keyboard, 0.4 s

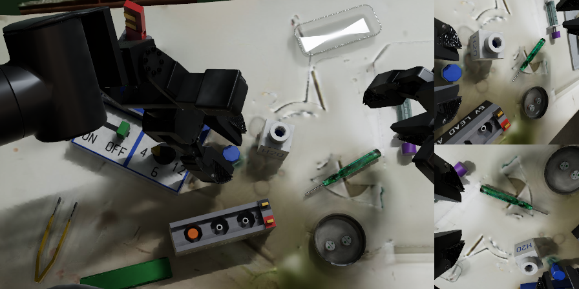R 300 778 301, -29 94 18, -76 -34 56, 40. L 88 824 254, 60 78 -17, -28 0 -96, 34. Camera 857, 8 95 31, 100 -8 0

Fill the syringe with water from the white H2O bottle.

R> d24 f1 w9 i8 q11 l10 x1
